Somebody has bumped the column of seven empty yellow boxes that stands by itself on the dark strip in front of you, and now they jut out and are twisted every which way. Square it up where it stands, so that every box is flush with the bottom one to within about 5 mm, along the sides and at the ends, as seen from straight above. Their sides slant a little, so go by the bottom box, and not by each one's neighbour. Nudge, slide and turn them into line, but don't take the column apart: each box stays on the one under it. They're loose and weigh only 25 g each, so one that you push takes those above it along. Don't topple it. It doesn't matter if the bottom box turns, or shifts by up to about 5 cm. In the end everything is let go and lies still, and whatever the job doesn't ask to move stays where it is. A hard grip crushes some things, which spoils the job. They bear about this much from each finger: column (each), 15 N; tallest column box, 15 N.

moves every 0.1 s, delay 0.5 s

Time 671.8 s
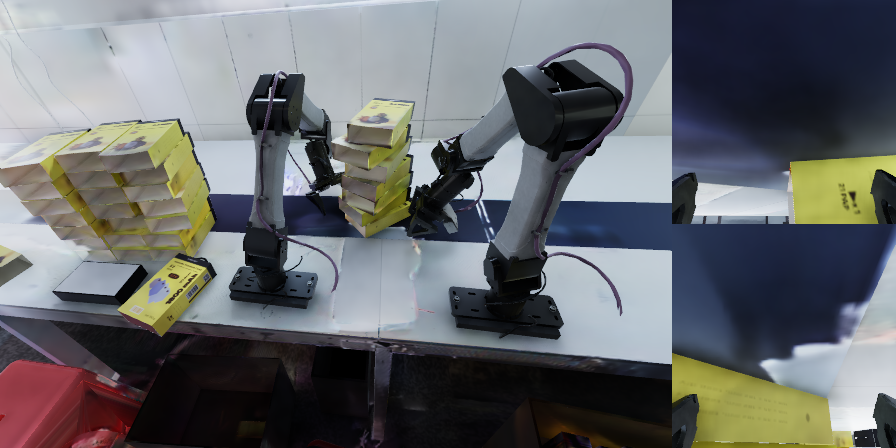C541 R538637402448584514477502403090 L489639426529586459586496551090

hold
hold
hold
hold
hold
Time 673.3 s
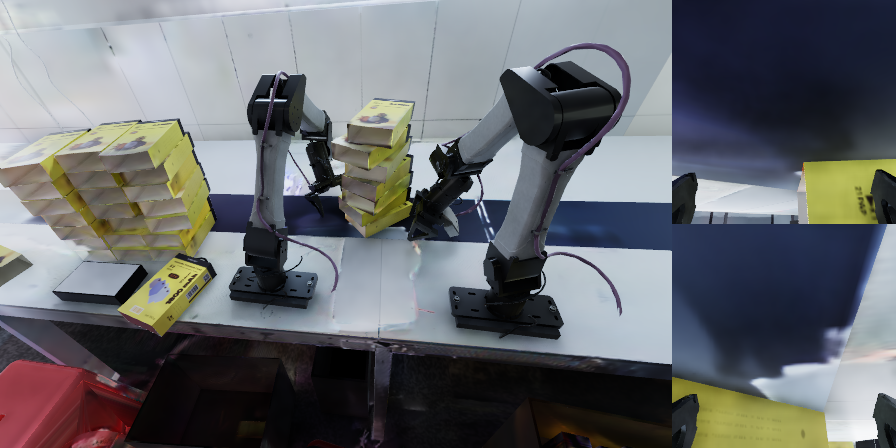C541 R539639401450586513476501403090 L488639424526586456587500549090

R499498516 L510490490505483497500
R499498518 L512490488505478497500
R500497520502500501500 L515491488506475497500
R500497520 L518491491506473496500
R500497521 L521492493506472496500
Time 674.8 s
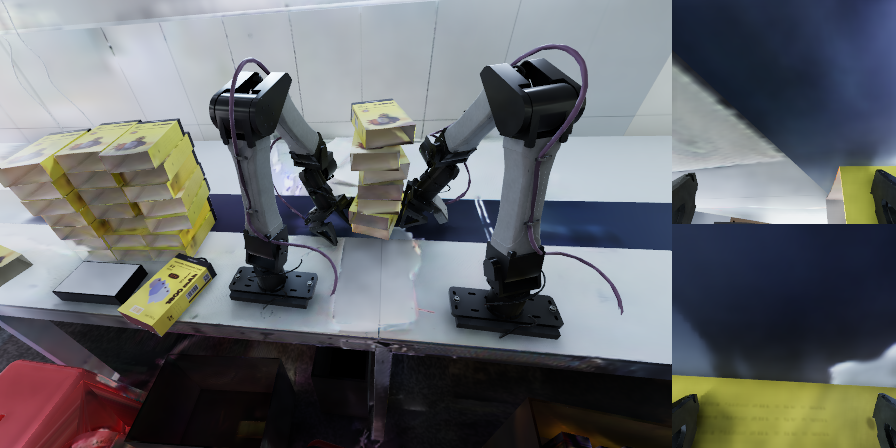C541 R535640415450586512478500403090 L494641398542587474545505589090

R524466503501501497500 L488465525504489500500
R516443512503496496500 L500444528505489501500
R513430515503493495500 L503431532506488503500
R511426510500492494500 L503425532504486504500
R512428503497491494500 L503425527501486505500
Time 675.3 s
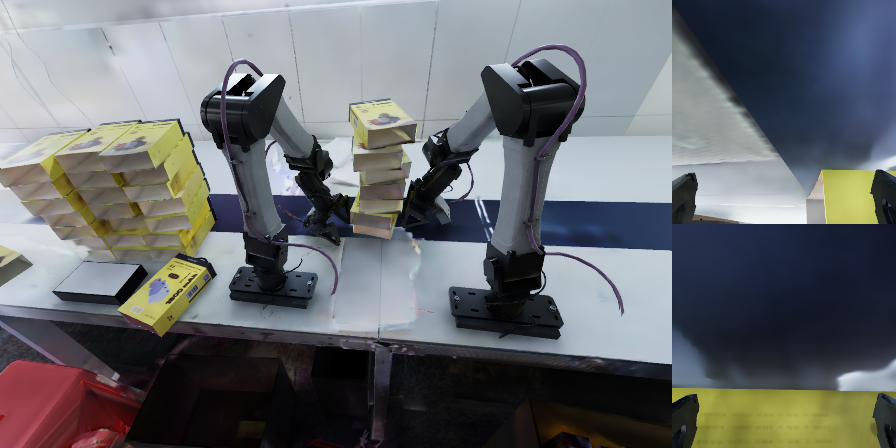C541 R540640413451586512472498404090 L491640401546587480533504594090

R512432498495491493500 L502428522499486505500
R511435495493490493500 L503428520498486505500
R503452493492488493500 L506440514498487505500
R495468492490485493500 L509452509497488505500
R497489488490489494500 L506474501497491505500
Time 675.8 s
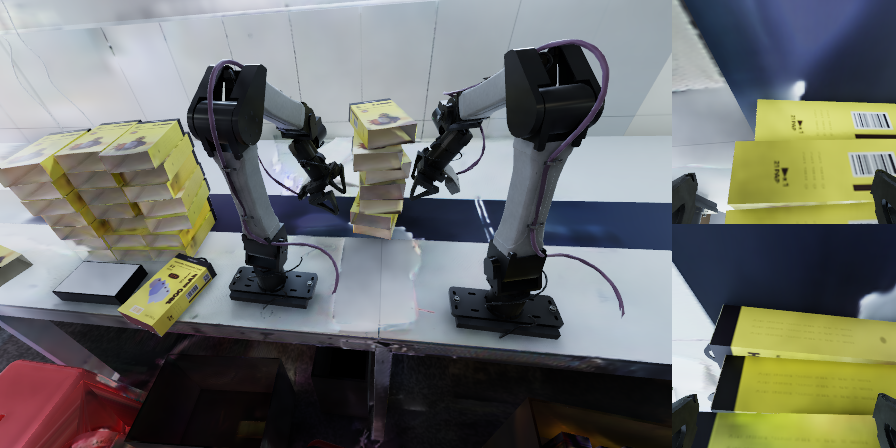C541 R542615423454587516479507402090 L492617414546588492521498598090

R498498487492492496500 L502487500497493503500
R503503487494496497500 L498494501499495502500
R504501493496497498500 L499495504501496500500
R503500497498498499500 L500494506503497500500
R503500499 L501493507503498499500
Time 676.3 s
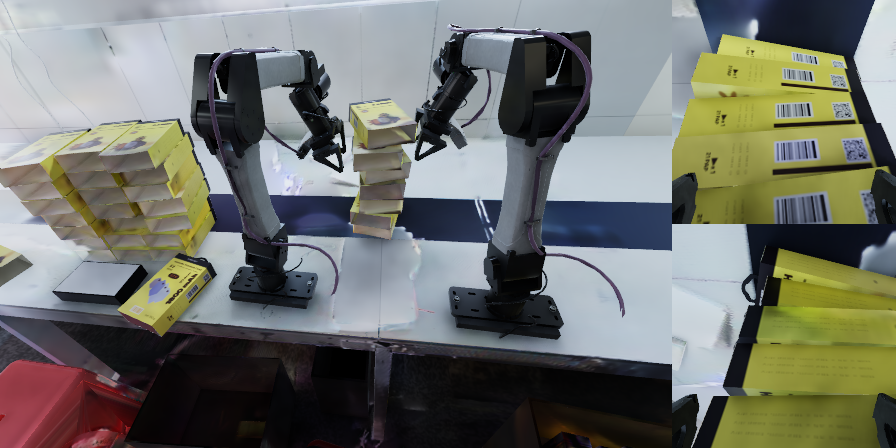C541 R542593427458590510492507401090 L496594421543590498509498600090

R502500501 L501493506504499499500
R502500502 L501494506503499499500
R502500502 L501496504
R502500501 L501497503
L501498502
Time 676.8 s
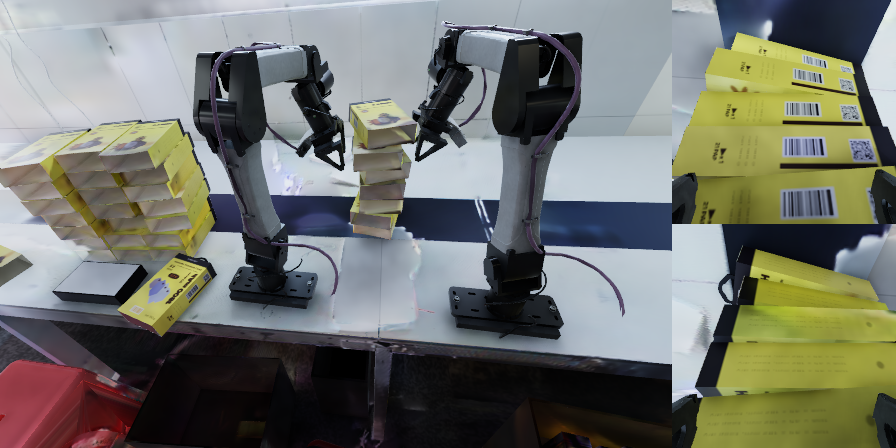C541 R542593423459591503495501400090 L495595420540592496505502600090

hold
hold
hold
hold
hold
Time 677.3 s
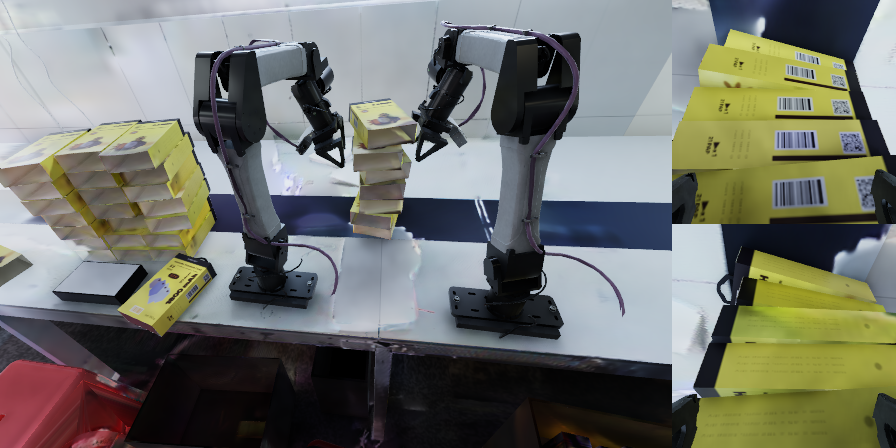C541 R542594423459591503496501400090 L496593421541591498504500600090

R495500496 L508499495
R491500491500501500500 L515500491500502500500
R487500490 L518500492
R483498491 L515499496
R479494493 L512500500
R479493495502502501500 L512500503
R479494495502502501500 L514500504
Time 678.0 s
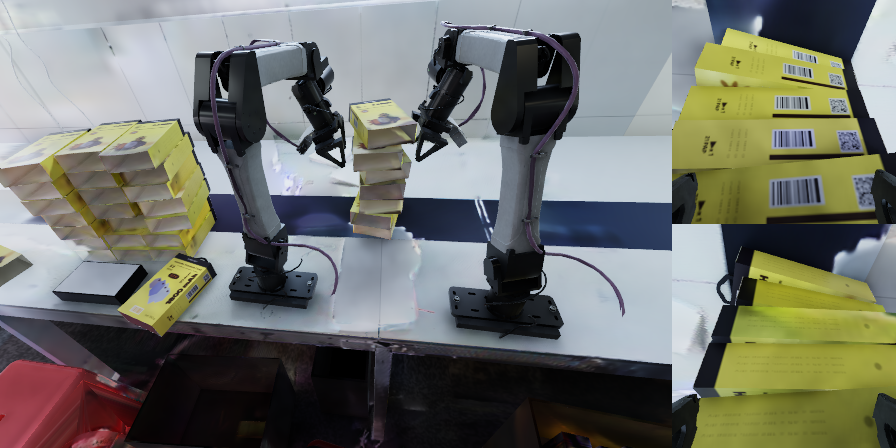C541 R542594423459591502496501400090 L498593421541591498505500600090

R480495495502502501500 L514502505
R485494496502502499500 L511503503499500501500
R490494496502502498500 L508504501499500502500
R494493498502502497500 L506504499498501503500
R495493499503502497500 L505503499498501504500
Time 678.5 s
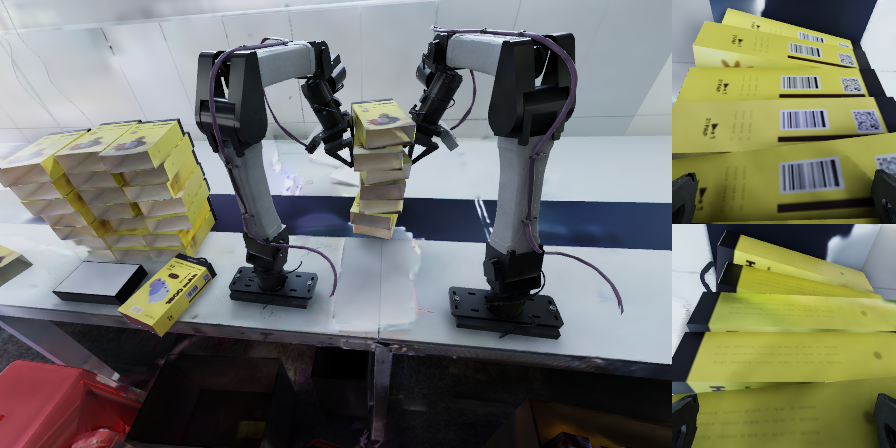C541 R535595421460592500497499400090 L502592420540591499506499600090

R502492500503502498500 L498504499498501503500
R508492499 L490504498
R516498499503503502500 L484510498497499499500
R522503498503505503500 L479516498497497499500
R521518497503505503500 L484528497497498498500
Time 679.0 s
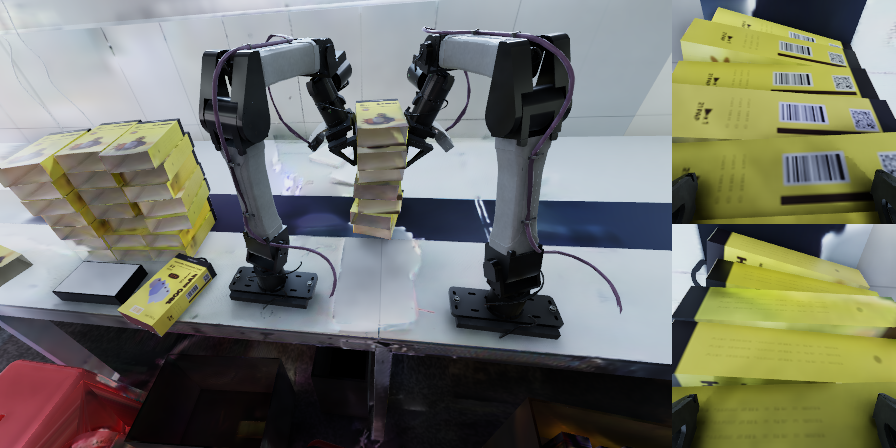C541 R534596420464593500496498400090 L504592421538593501504497600090

R513527499503503504500 L494534498499501496500
R504528502504501505500 L503532500501503495500
R498530506505500505500 L507534503502504495500
R496532508507499506500 L510534505503504494500
R496523507507500505500 L509527504502504495500
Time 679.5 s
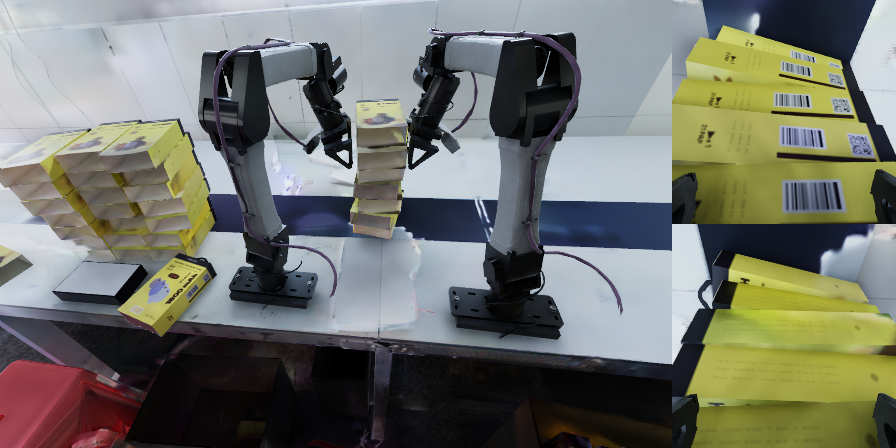C541 R539598420465594501491498400090 L499596421535594500501500600090

R490515508506497505500 L512523503501505495500
R482507509506495505500 L516520502501506495500
R480504506505496504500 L516519499499506496500
R479504503502497503500 L515515496498505498500
R480504500501498503500 L515510495498504498500
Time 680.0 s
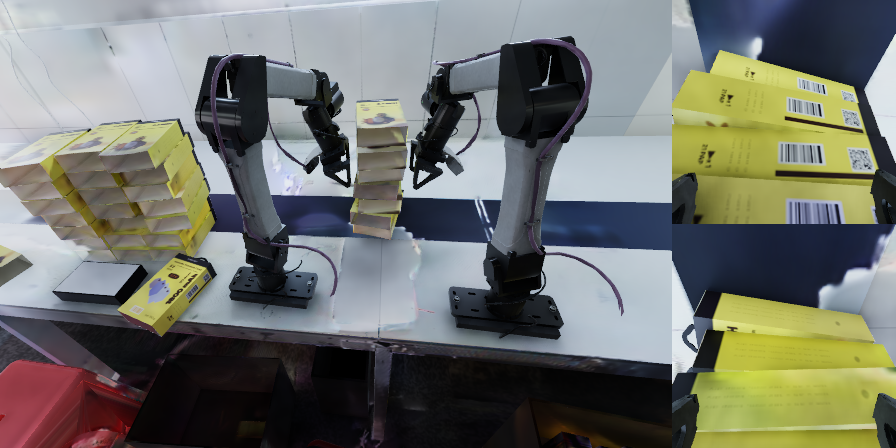C541 R542614417463593500490496401090 L498610421537593499502500600090

R482504499 L514507495498503498500
R483503500 L513507495497502499500
R482503499 L513507496496501499500
R486503499498501501500 L509506496497500501500
R489502499498500499500 L508505497497501502500
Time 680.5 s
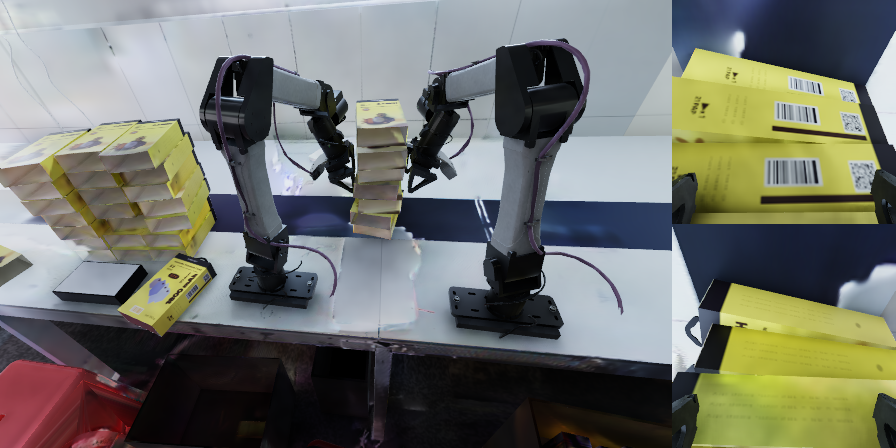C541 R538615420461592504494502400090 L503613422540592501505497600090

R490502499499500497500 L507504497498501503500
R490501499499499497500 L506504497498501504500
R498501499 L498504497497501503500
R506501499 L491504497497501501500
R513505497500503501500 L480506499497499500500
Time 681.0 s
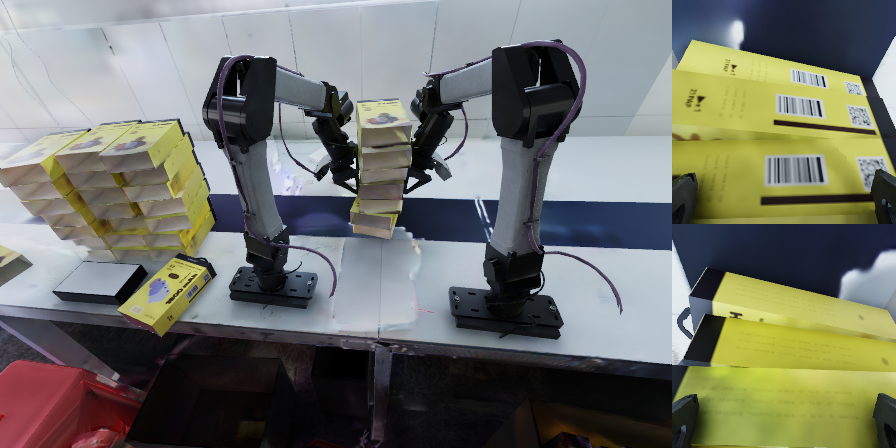C541 R535615420462592504493501400090 L504614422539592501506497600090

R519508496500506502500 L471507501497496499500
R519519496500508503500 L471520504497498499500
R513524499502507504500 L479530506497502498500
R505518503504505504500 L490529506498505497500
R501519506505505504500 L499536507498508496500
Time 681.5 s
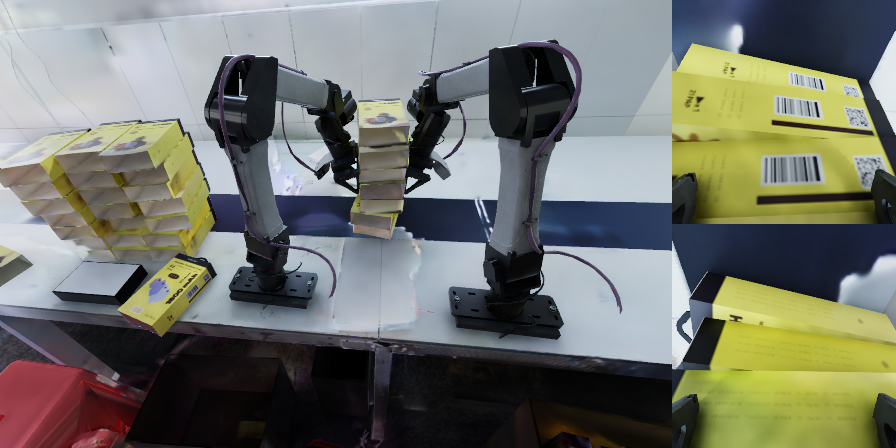C541 R536616421465594504493501400090 L504614423536593501505497600090

R500519508505505504500 L504537506498510496500
R500522506504506504500 L506537506499510496500
R500521506503505504500 L506532506499509496500
R499517505502505504500 L504525503499507497500
R497515505501504504500 L506519501499507497500
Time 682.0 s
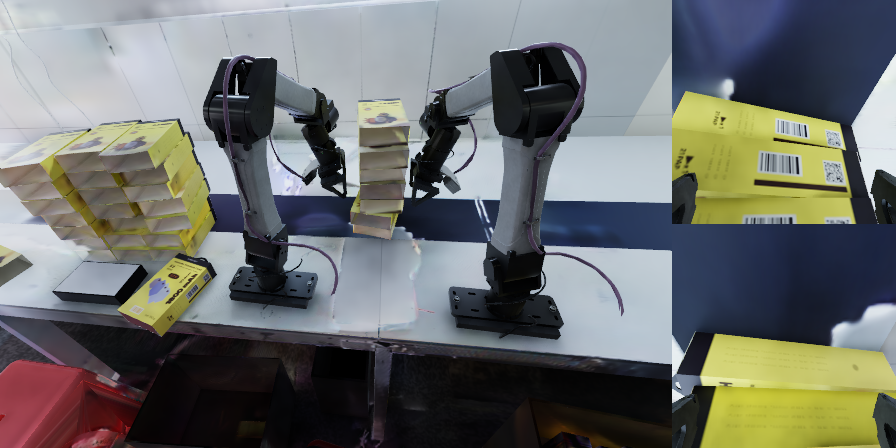C541 R542626419465594504486499401090 L495622427536593501502499600090

R496513503500503504500 L507516498499507497500
R495512502500503503500 L508515497498508497500
R495512500499503503500 L509514496498508497500
R495512499499503503500 L509513496497508498500
R495512498499502503500 L511511497498507498500
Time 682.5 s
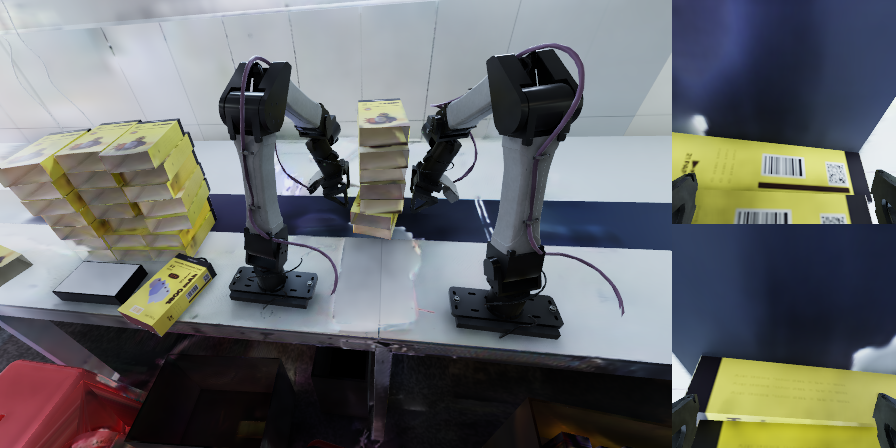C541 R543632420463593508482502402090 L497632430538593498510498599090

R495512498499502503500 L512509497498508497500
R496509497499502503500 L510508496498507497500
R496507498499502503500 L507506496498505498500
R497505497499502503500 L506505496498504498500
R497505496498502502500 L505504496498503498500
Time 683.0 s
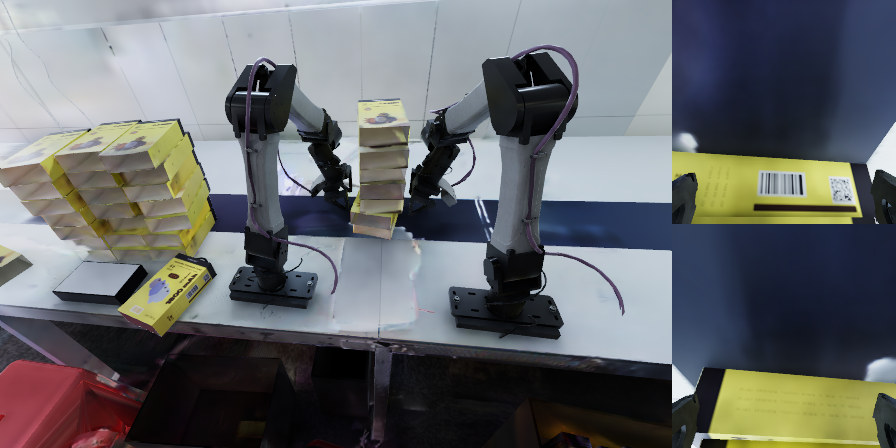C541 R543635421463592509481502402090 L498635431538592496515498599090

R497505496498502502500 L505505496498503498500
R497505495498501502500 L504505496498503498500
R498504496 L504504497498503499500
R498502497 L503502498
L501501499
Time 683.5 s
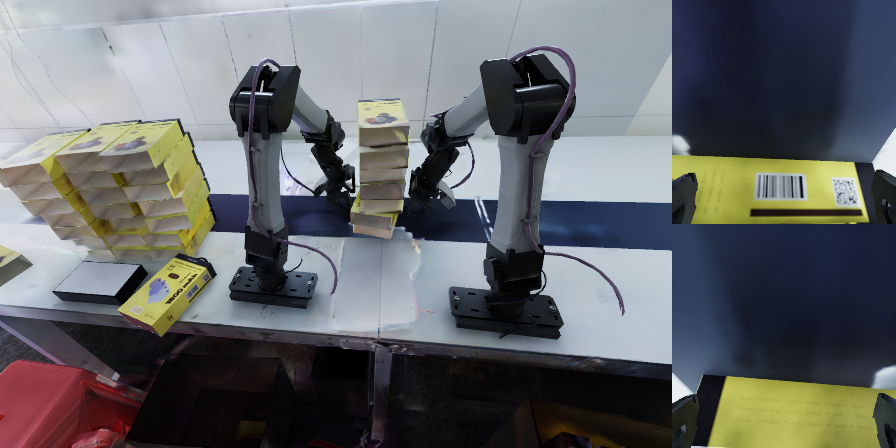C541 R542637422462592510480503402090 L500636431539592494519498598090

L500500498
L499501498
L498501498
L498501498
L499501498
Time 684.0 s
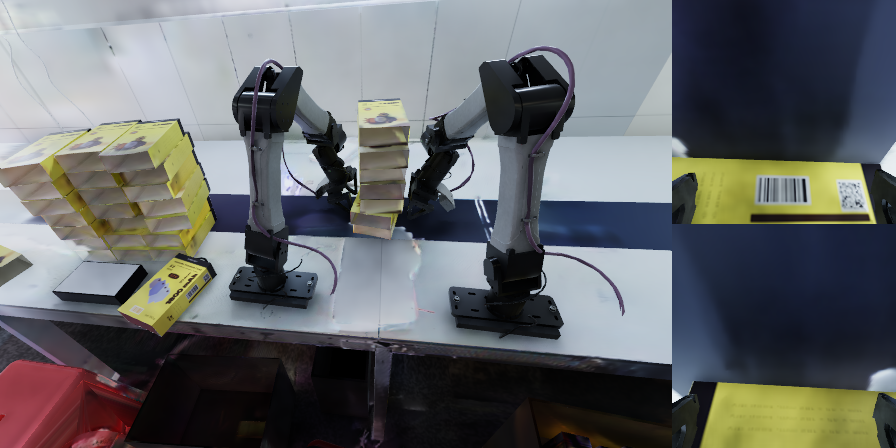C541 R542638421461591509479501402090 L501637430540591492522499598090

L499501498
L499501498
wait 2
R496500501 L503501497
R492500501 L506501495
R489500501 L509501495
R488500502 L509501496
R489500504 L509501498
R490500505 L509501499
R490500507 L509501500501497500500
R489499508 L510501501501497500500
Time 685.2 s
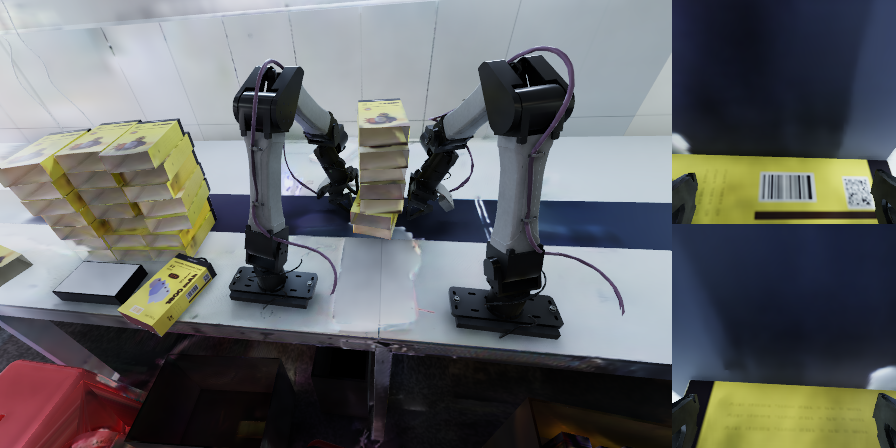C541 R540638421460591509479500402090 L503637429540591491524500597090

R489497510 L511501501501497500500
R486496511 L512501501
R489496510502500499500 L510500502502498501500
R491496509502500498500 L507500504503498502500
R493495508502499497500 L506499505503499503500
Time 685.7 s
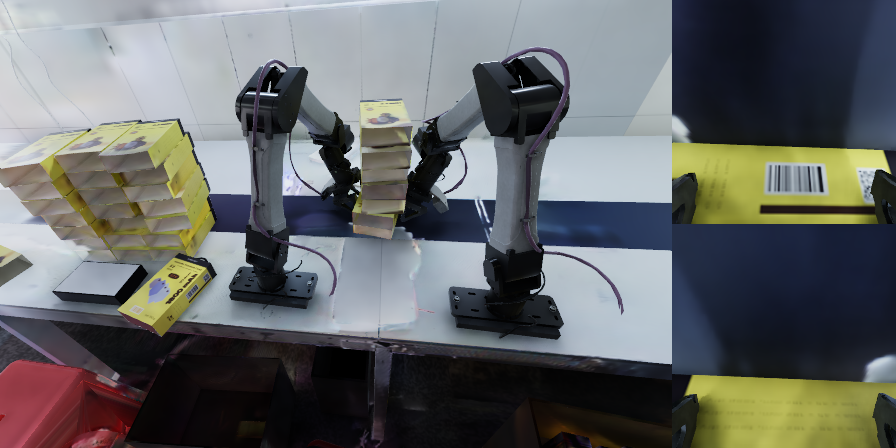C541 R537639420460591507479499402090 L506637427540591490523501597090

R493495508501499496500 L505498505503499503500
R501495506501499497500 L498498507503499502500
R509496504 L490498508
R505497489503497503500 L491499506501499497500
R501497475504496505500 L493499503501500494500
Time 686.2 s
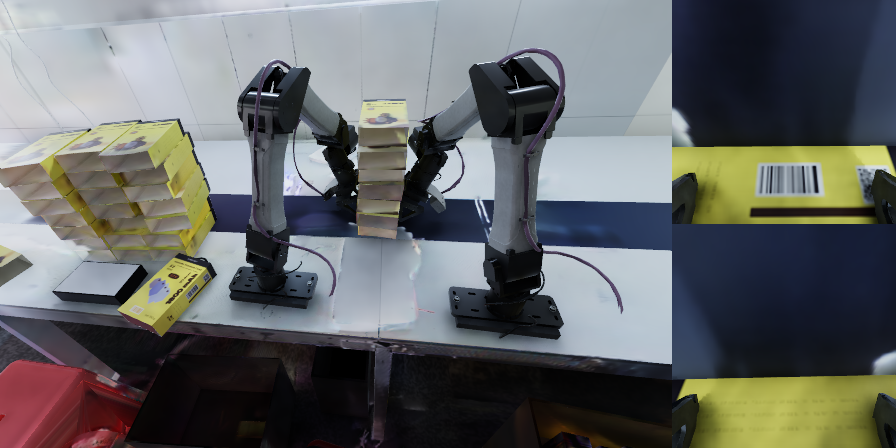C541 R536639420463593507478499403090 L507638426536593490523501597090

R497496468504495507500 L494500500500500493500
R492490470506495508500 L497500498500501492500
R489489473508495510500 L499498499501502491500
R489491474507494509500 L500497501502502490500
R487493470507493510500 L500497500502502490500
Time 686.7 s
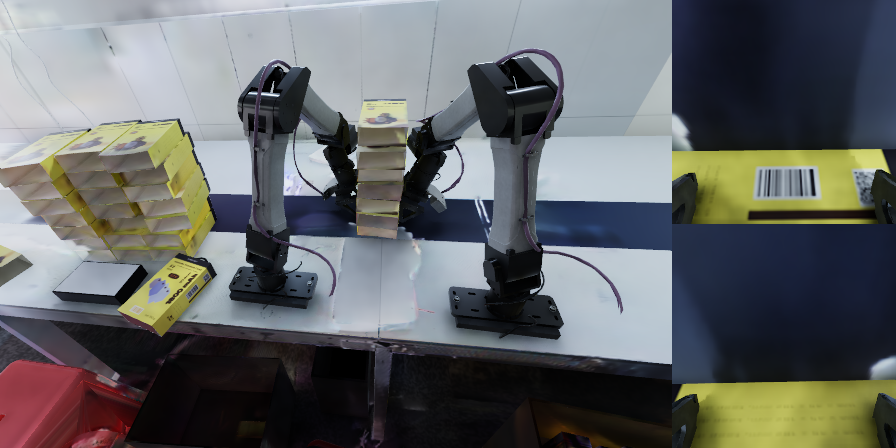C541 R537641416464593504479497402090 L505638427536593491522501598090

R486493470507493510500 L500496500501501489500
R486493470507494509500 L500495501502501490500
R485492485506494507500 L504495502502501492500
R485491501506495505500 L508494502503501494500
R485492508505495504500 L510494505503505496500
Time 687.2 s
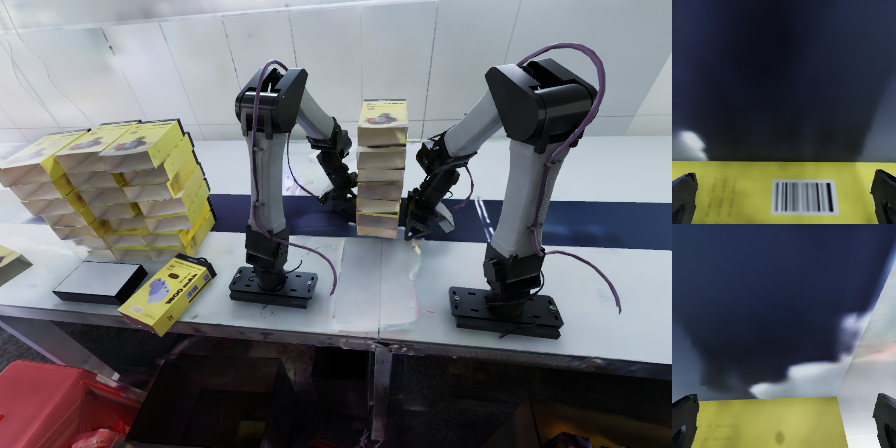C541 R536641400456590504483496402090 L504640424543589487524503597090

R486493506504495503500 L509495507503509497500
R484494503503494502500 L509495511503516497500
R483495502503494502500 L509497512502522498500
R482494502503493503500 L507498509500526498500
R482493503503493505500 L506497506499528497500
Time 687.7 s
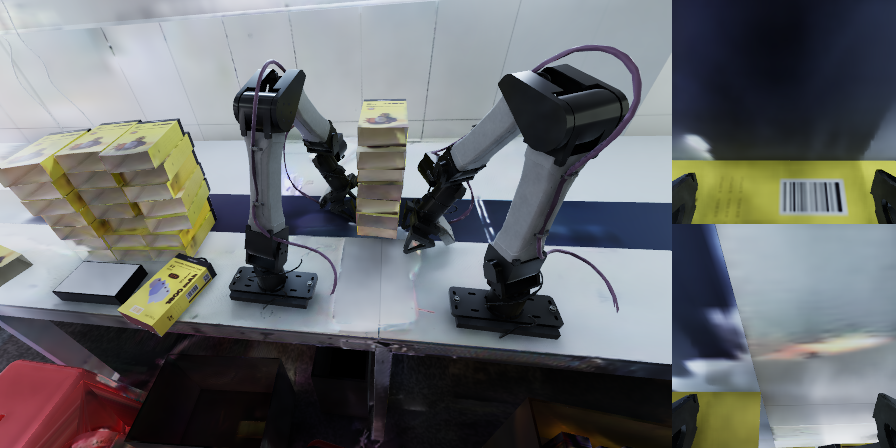C541 R532641391450586504490498401090 L505640424549586485525502597090

R481492505503494507500 L506496501497530496500
R479492506503495509500 L506495499495530495500
R477491507503494510500 L507495497494531495500
R477491508503494511500 L507495495493531495500
R478490509504494509500 L507494491492528495500
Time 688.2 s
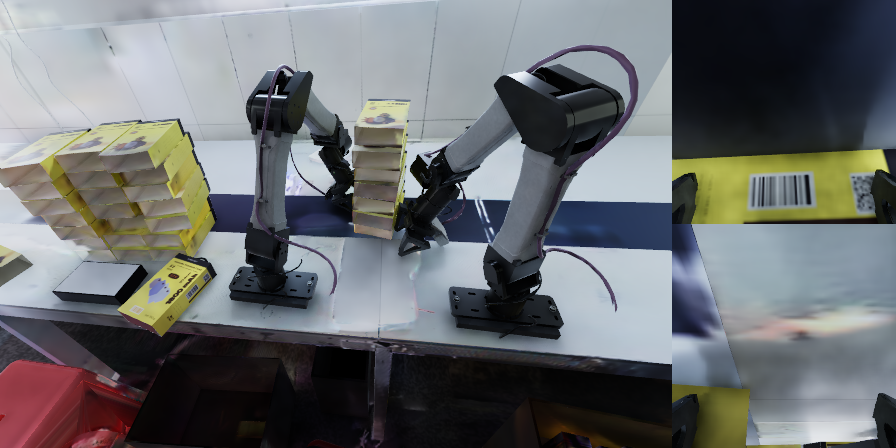C541 R528641388449586500496498400090 L508639431546586477547499588090

R479490511504494508500 L505494489492526496500
R484490509505495506500 L500494488492518498500
R489491508505496505500 L496494489493511499500
R500492496504498504500 L486495499494506501500
R507493486504499503500 L480496510496503501500
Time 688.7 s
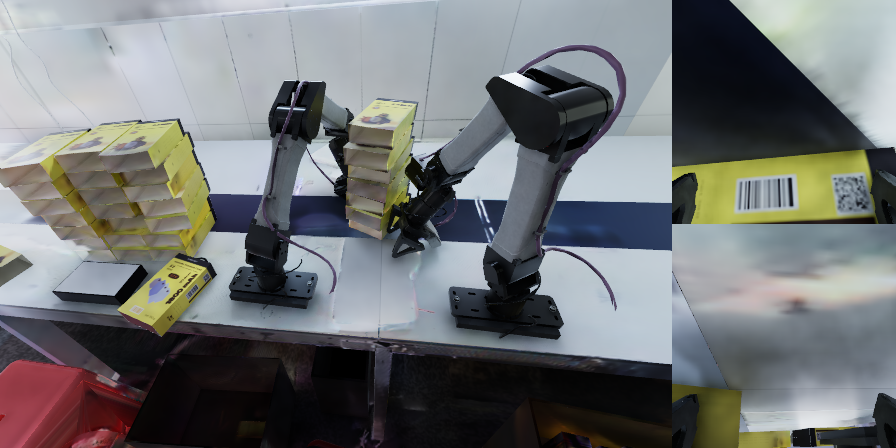C541 R523641388442582496501496400090 L512639437539583460575497566090

R517477490505502503500 L475486511499497498500
R523461502506504504500 L468476507502489495500
R529444514507507504500 L464458497503485493500
R533438514505509503500 L469437497509483490500
R535435511503509502500 L475425501513482488500
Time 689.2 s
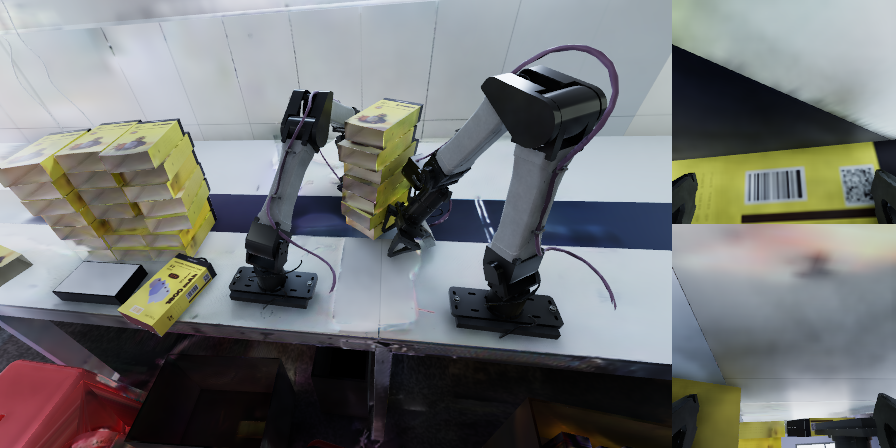C541 R521640387440580495504497400090 L513638437535580451584497554090

R536435507501510502500 L476425499513482489500
R536437504499510501500 L474432496510481490500
R535437502499510502500 L473436492508481490500
R535436501500510502500 L472437490507481490500
R534436501500510502500 L473435488507481490500
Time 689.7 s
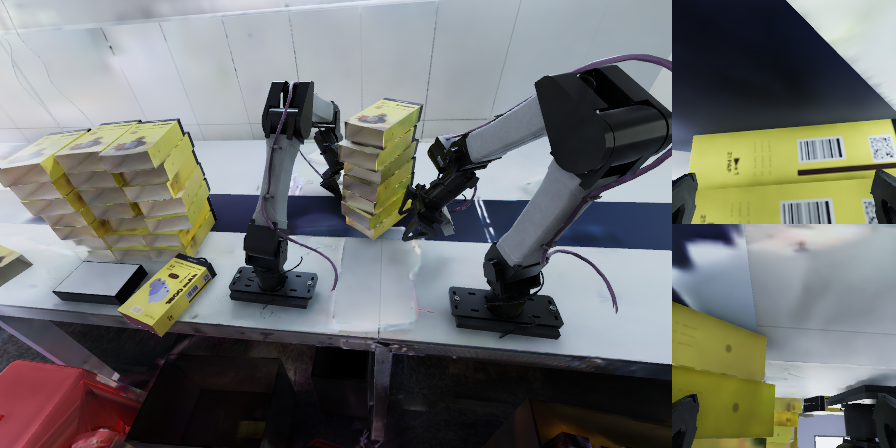C541 R533621391437577511490506401090 L499626436547579459574490566090

R533435501501509502500 L473433486506481490500
R532435501501509502500 L473434484506480490500
R531439502501507502500 L476440484506480489500
R529444501501505502500 L479445485508481488500
R517463497 L489463488505487491500
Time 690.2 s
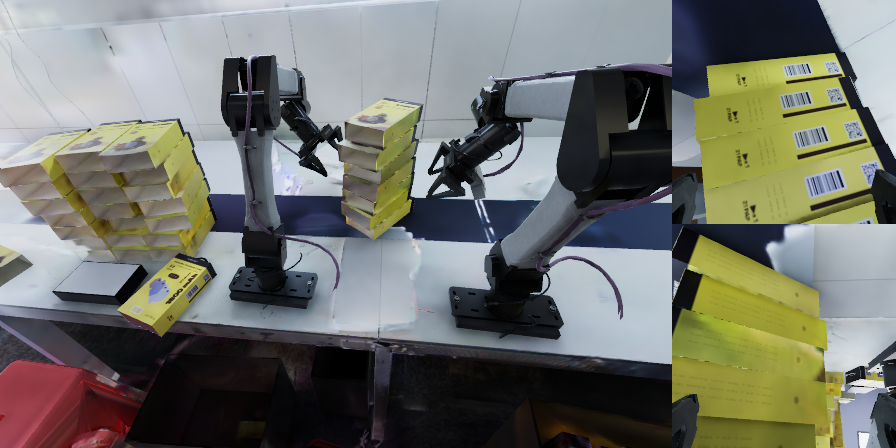C541 R549597397440576525471508405090 L488601435562576483555473579090

R505481493 L496479492502492493500
R497494490498497502500 L501491496500496496500
R497495494500497502500 L501495497500497497500
R498494497 L500495498501498497500
R499494499 L500495498501498498500
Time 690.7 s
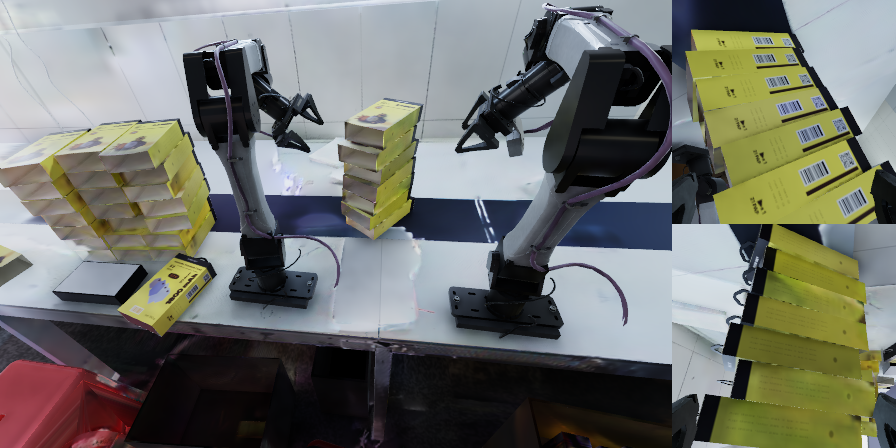C541 R562575403444574537459513410090 L478581431571571505534459585090

R499494500 L499494499502498498500
R500495501 L499495500
R500497501 L500496500
hold
hold
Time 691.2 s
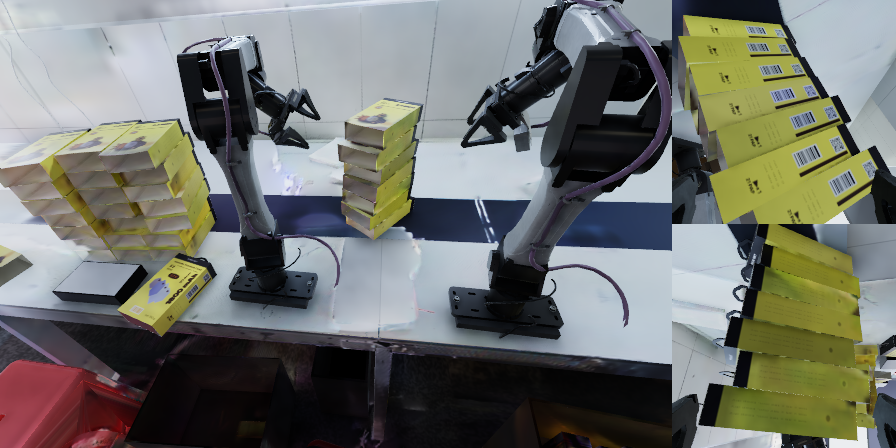C541 R563573400442574534460510409090 L478579429573568507530459586090

hold
hold
hold
hold
R503500514501502504500 L498502494497494497500
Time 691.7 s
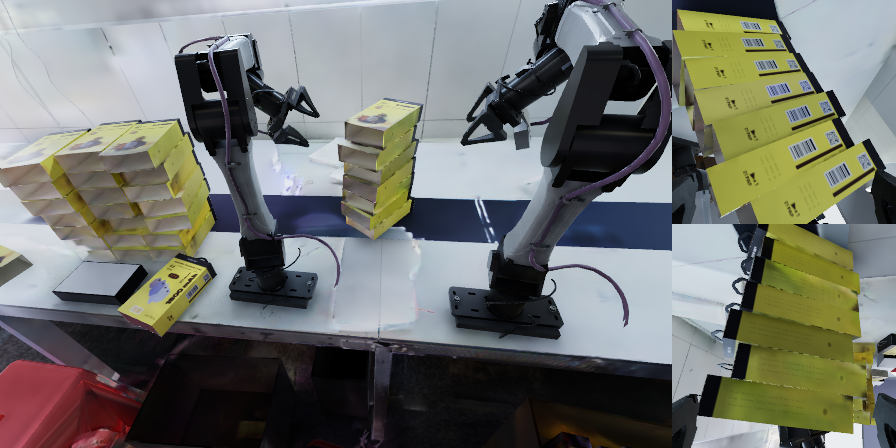C541 R562571400441573535461512409090 L478577429574567509528457586090

R505500527503504509500 L497502487493488494500
R502500539504502511500 L500503476491485492500
R498499547505500511500 L505500471492485491500
R494496550506497511500 L510500468492487490500
R492495550506496510500 L512501467492488490500
R488496548505495510500 L513502467491489489500
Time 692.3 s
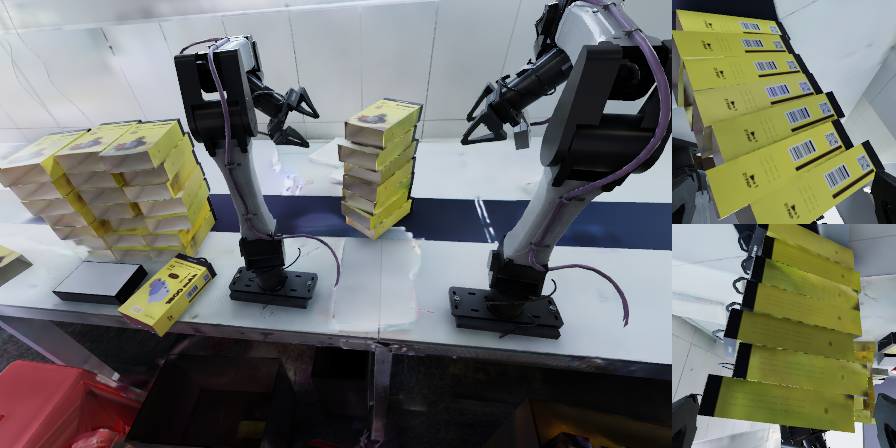C541 R563572403439571535460510409090 L477579427575565511523459588090

R487496547504495510500 L513503465490489489500
R489496533503497508500 L510500477493492492500
R489497533503497508500 L511500476492494492500
R487496534502496508500 L514501473491495491500
R486496543503495509500 L516505464489496489500
